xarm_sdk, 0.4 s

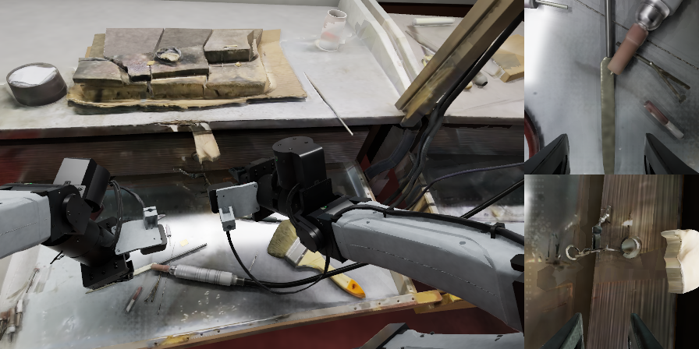R 354 -65 156, 70 48 -53, 57 6 82, 30. L 256 159 60, 2 -15 -99, -97 -24 1, 47. Camera 46 -5 615, 55 -20 -81, -21 -97 10
right.set_servo_cartesian([354.0, -65.3, 155.9, 122.9, -13.5, 115.8])
right.set_gripper_position(261)
left.set_servo_cartesian([256.2, 159.1, 59.8, 179.3, -8.7, -76.1])
left.set_gripper_position(406)

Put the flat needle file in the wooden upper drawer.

right.set_servo_cartesian([354.8, -48.6, 137.2, 121.1, -7.0, 122.2])
right.set_gripper_position(259)
left.set_servo_cartesian([256.5, 155.9, 59.7, 179.1, -9.2, -76.1])
left.set_gripper_position(403)
